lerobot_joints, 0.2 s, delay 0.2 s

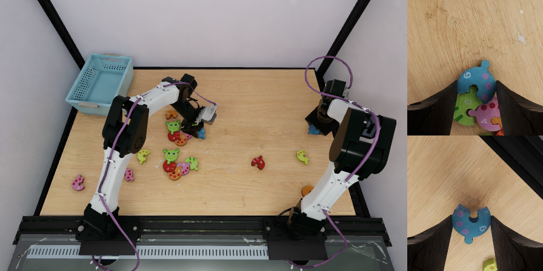R joints -18 111 70 -23 16 29, 389 -468 42, 33 -40 -85, -79 -62 -2, 49. L joints -28 137 110 -58 42 85, 377 11 32, -26 -60 -76, -92 40 0, 50. Camera -119 -3 849, 50 0 -86, 0 -100 0
{"right_j1.pos": -18.4, "right_j2.pos": 110.6, "right_j3.pos": 70.1, "right_j4.pos": -22.5, "right_j5.pos": 16.0, "right_j6.pos": 29.4, "right_grip.pos": 55, "left_j1.pos": -27.8, "left_j2.pos": 137.4, "left_j3.pos": 109.5, "left_j4.pos": -58.5, "left_j5.pos": 41.7, "left_j6.pos": 84.5, "left_grip.pos": 56}

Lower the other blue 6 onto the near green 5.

{"right_j1.pos": -16.2, "right_j2.pos": 100.7, "right_j3.pos": 65.9, "right_j4.pos": -20.3, "right_j5.pos": 14.0, "right_j6.pos": 26.7, "right_grip.pos": 41, "left_j1.pos": -27.9, "left_j2.pos": 136.8, "left_j3.pos": 108.0, "left_j4.pos": -57.2, "left_j5.pos": 42.0, "left_j6.pos": 84.5, "left_grip.pos": 42}
